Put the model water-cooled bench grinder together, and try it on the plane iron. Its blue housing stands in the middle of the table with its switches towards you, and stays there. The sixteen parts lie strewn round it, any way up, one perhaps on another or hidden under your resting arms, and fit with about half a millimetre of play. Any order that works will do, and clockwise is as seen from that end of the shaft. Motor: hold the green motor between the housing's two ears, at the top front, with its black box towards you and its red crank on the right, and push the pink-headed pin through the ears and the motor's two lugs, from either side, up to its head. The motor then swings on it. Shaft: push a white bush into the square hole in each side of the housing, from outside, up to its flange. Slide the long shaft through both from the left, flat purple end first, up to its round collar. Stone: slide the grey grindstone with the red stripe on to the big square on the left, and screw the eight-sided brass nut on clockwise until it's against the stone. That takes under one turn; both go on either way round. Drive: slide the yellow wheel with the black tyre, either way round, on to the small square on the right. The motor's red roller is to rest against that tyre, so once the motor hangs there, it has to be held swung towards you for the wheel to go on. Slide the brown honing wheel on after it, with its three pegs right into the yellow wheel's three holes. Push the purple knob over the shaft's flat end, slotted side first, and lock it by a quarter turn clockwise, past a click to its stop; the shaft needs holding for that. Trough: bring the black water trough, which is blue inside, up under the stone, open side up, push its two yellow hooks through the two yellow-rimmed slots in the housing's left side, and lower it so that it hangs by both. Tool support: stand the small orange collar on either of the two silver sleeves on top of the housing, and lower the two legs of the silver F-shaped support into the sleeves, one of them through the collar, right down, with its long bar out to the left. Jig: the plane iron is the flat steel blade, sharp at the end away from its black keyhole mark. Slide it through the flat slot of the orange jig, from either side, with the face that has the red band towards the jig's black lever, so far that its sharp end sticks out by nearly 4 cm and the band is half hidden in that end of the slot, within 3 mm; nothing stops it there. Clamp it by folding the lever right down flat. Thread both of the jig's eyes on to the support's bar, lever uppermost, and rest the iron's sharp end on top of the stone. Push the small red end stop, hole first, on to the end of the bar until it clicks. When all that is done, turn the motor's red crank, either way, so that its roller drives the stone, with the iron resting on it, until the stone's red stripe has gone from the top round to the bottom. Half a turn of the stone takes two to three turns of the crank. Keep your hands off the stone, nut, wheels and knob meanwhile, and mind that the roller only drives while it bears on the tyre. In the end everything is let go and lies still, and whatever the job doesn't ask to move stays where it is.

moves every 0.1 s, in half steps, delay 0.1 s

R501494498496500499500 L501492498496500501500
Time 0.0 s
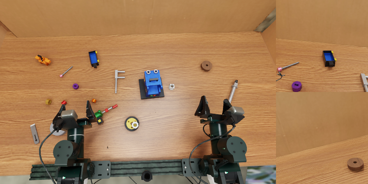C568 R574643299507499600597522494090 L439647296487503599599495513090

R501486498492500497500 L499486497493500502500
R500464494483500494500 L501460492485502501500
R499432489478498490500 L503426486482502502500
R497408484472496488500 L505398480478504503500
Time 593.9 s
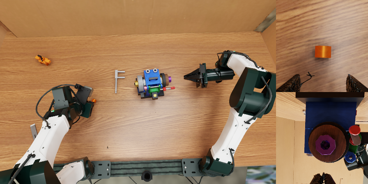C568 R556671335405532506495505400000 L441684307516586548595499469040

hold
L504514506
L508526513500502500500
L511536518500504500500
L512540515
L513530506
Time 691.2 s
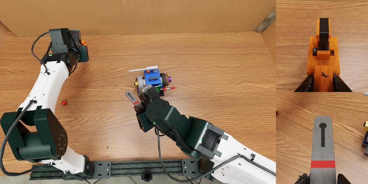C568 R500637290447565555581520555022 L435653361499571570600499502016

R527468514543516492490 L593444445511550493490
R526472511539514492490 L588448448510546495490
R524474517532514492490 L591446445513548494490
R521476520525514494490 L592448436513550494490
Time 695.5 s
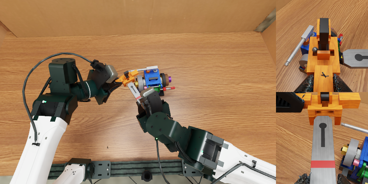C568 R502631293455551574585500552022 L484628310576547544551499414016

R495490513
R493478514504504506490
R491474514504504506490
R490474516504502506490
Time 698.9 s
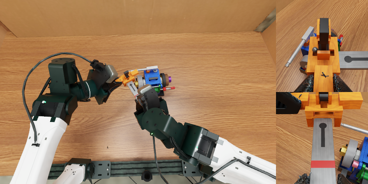C568 R501632295457552574586499551022 L484628310576547544550500414016

R509490486505500504490 L497504503
R508492488 L494504504
R508494488 L494506504
R508494490 L496508505
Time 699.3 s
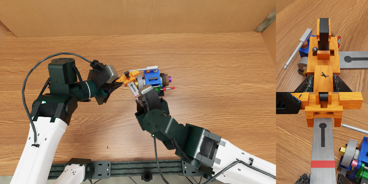C568 R502631295457552574586499551022 L484627310577546544549500413016

R508494490 L496508507
R508494490 L496508505
R506494489 L496508505
R506496489 L494508506
R504498493 L493510508499494504490
R501498496 L490510509498494506490
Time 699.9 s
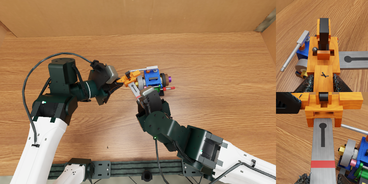C568 R503631294457551575586498551022 L485626309579545542547499412016

L490512509498492506490
L490512511500492506490
L488514511498492506490
L488514511500492506490
R499498496498502499490 L490514511498492506490
R501494492 L490514511498492506490
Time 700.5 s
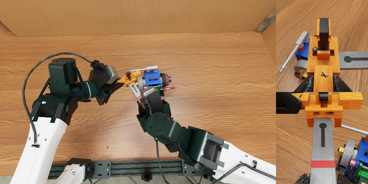C568 R503630293457550575586498551022 L485626309579544542547499412016

R501490490499504497490 L490514511498494506490
R503486491499506497490 L490514509498494506490
R510496497497510490490
R515530501492512480490 L508482490504506493490
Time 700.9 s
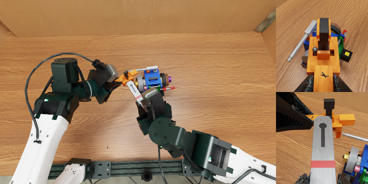C568 R502622291453544577586503551022 L483631312573551546553499415016

R511548504491510478490 L511476487505508491490
R508550509490508480490 L511476487505510491490
R505550510490506480490 L510478489504508493490
R506552508491504478490 L508482490504506493490
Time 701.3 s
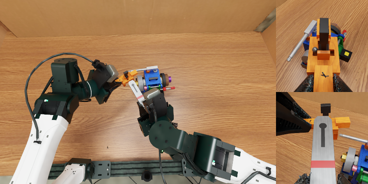C568 R503621290455544578587503549022 L483630311574550545552499415016

R506552508491504478490 L504486495503504497490
R506554508491504478490 L503492497
R503546510491504482490
R502530505494502487490
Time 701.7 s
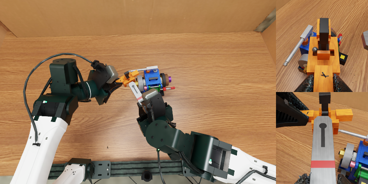C568 R503624290458548577587499548022 L484629310576548544550499414016

R502516505498502495490
R502506505
R501502503
hold
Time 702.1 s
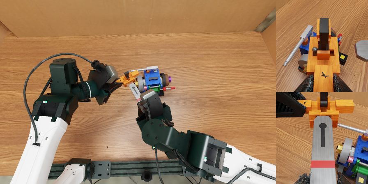C568 R503627290460551576588497548022 L484629310576548544550499414016

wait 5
L499498502
hold
R502504501
R502504501
R502508505
R503512510
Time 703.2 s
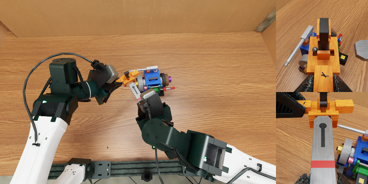C568 R503627291460550577588497547022 L484628310576548544550500414016

R502516507
R501522504497494497490
R497524503496492499490
R497526503496490499490
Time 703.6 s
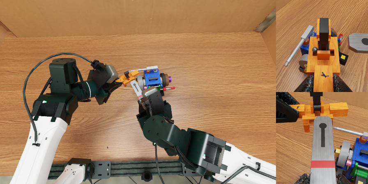C568 R504627293461549578589499545022 L484628310576548544551500414016

R496526501496488499490
R495520496497488497490
R494514492497490497490
R495508490497490497490
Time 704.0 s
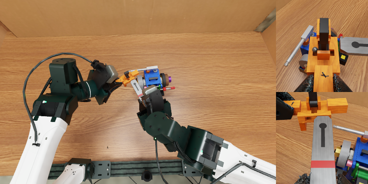C568 R504630295460549577589500546022 L484628310576548544551500414016

R497508490499492497490
R497506490499492497490
R497506490499494497490
R496504492498494499490
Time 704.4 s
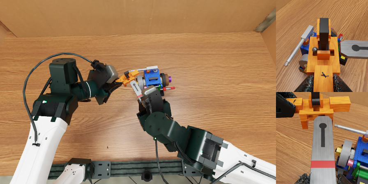C568 R503630294459550576588499548022 L484628310576548544551500414016

R498502493
R500502494
hold
hold
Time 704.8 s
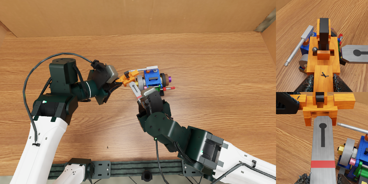C568 R503631294458550575587499550022 L484628310576548544551500414016

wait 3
R497500497
R494500494498496499490
R496500494
R495500496
R495498496
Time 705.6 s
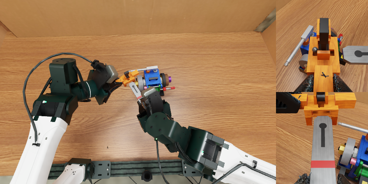C568 R503631293457551575586500550022 L484628310576548544551500414016

R497498497
R497498497
R497498497
R496496499
R496496499
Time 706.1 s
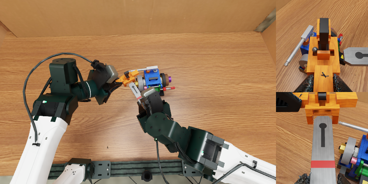C568 R503631293457551574586499551022 L484628310576548544551500414016

R498496499
R497496501
R497496501
R497496501
R497496501
R500496506
R502496511500504500490
R502496513
R497496514
R497496516
R499496516
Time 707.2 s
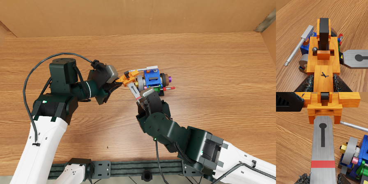C568 R502631293456552574586499551022 L484628310576548544551500414016

R499494516
R497494516
R497494516
R496494518
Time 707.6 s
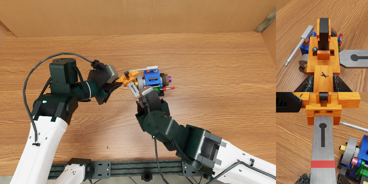C568 R502632294457552574586499551022 L484628310576548544551500414016

R497492516
R495490513
R498490512
R498490512
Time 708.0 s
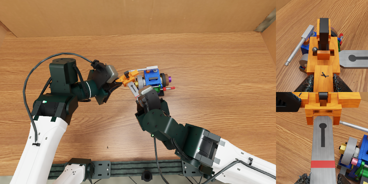C568 R502632294458553573586498551022 L484629310576548545551500414016

R498490512
R498490512
R499490510
R499490508
R500490506 L503498497
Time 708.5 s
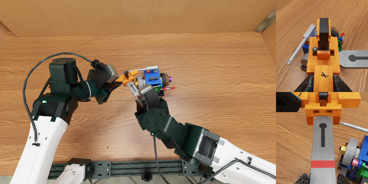C568 R501632295457553573586499551022 L483629311575548545552500414016

R502490507 L503500497
R502492505 L503500497
R502492505 L503502497
R502492505 L503502497
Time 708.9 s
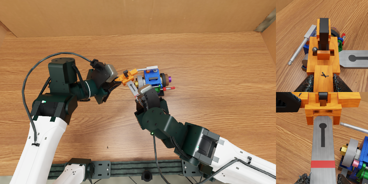C568 R501632295457553573586499551022 L483628311575548546552501415016

R502494505 L503502497
R503494503 L503502497
R503494503 L503502497
R503494503 L503502497
R503496503 L503502497
R503496503 L503502497
R503496503 L503502497
R503496503 L503502497
R503496503 L503502497
R501496503 L503502497
R501496503 L501502496
R501496503 L503502497
R501496503 L503502497
R501496503 L501502496
L501502496
L501502496
R501496496 L501502496
R501496490501500503490
R503494486
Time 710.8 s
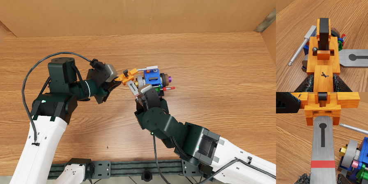C568 R501631295457552574586499551022 L483628311575548546552500414016

R504492489502498505490
R504488493504498508490
R504492493502496507490
R503502491 L497504503
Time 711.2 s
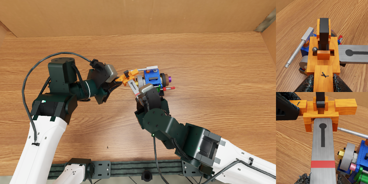C568 R502630296458550576587499549022 L484627310577546544550499413016

R504504489 L494506504
R504504489 L494506504
R504504489 L494506504
R504504489 L494506504
R501504490 L494506504
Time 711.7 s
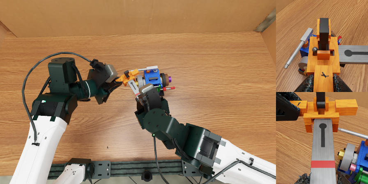C568 R502629296457549576587499550022 L484627310577546544550499413016

R501504492 L494506506501496504490
R498504493 L492506506501494504490
R498504493 L491508508501494504490
R498504495 L491508508501494504490
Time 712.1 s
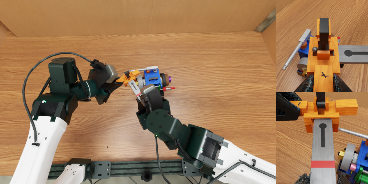C568 R502629295456549576586500550022 L485627310578546543549499413016

R498504495 L491510508499494504490
R498504495 L494508506
R498502495 L494506506
R497502497 L494506506
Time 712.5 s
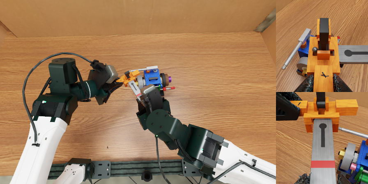C568 R502630295456549575586500551022 L484627310578546543549499413016

R497502497 L494504506
R497502497 L494504506
R497502497 L494504506
R497502497 L494504506
R497500497 L496504505
R497500497 L496504505
L496504505
L496502505
L496504505
L496502505
L497502503
L497502503
L497504503
L497502503
L497502503
R498500493501500498490 L499502504
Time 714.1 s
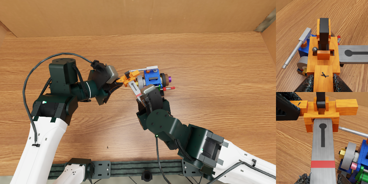C568 R502630295456549575586500551022 L484628310577546543549499413016

R498500487
R497498484501504496490
R500508487499506491490 L516472484506512489490
R503520499496508488490 L522462480507516486490
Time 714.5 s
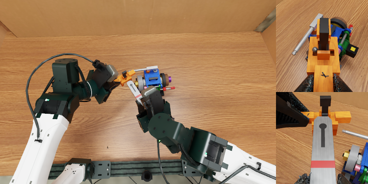C568 R501626292453546575585503552022 L481633313570554548556501417016

R506528508496508486490 L522462480507516486490
R502528513498506487490 L521462482507514486490
R500532513496506486490 L518466483506512487490
R497534514496504486490 L515472488506510489490
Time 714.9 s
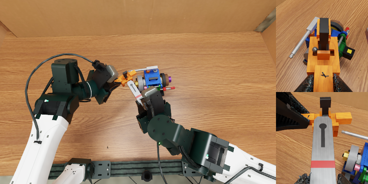C568 R502625292454546576586503551022 L482631311572551546554500416016

R495532513496504486490 L511482493503508492490
R497532516496504486490 L507488498501504496490
R496530518496504486490 L502490501
R497530516498504487490 L501494503
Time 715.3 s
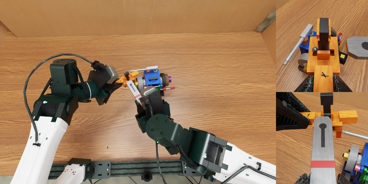C568 R501626293454547576586503550022 L484629310576548544550499414016

R496530511498502489490
R499532510496502486490
R501534509496502486490
R501534509496502486490
